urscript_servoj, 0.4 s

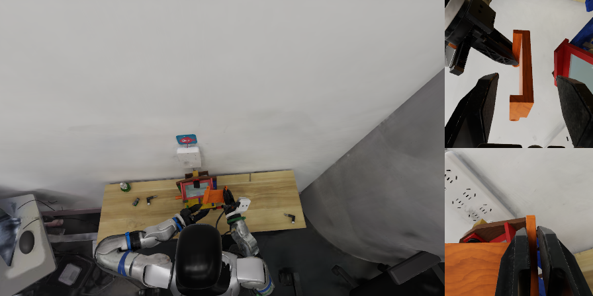R joints 2 -17 17 -40 51 13 -21, 287 -75 245, 96 28 -10, 17 -79 -59, 7. L joints -39 80 -59 -50 80 7 -15, 217 16 251, 55 -77 -31, 49 60 -63, 45. Camera 30 -40 1205, 43 -2 -90, -1 -100 2
servoj([0.0330, -0.2961, 0.2954, -0.6929, 0.8857, 0.2230, -0.3718]) # right
rq_move(233) # right
servoj([-0.6745, 1.3956, -1.0372, -0.8765, 1.3938, 0.1301, -0.2654]) # left
rq_move(113) # left

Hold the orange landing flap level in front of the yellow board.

servoj([0.0288, -0.2892, 0.3021, -0.6966, 0.8871, 0.2197, -0.3698]) # right
rq_move(255) # right
servoj([-0.6518, 1.3567, -1.0315, -0.8512, 1.4424, 0.1568, -0.2510]) # left
rq_move(114) # left
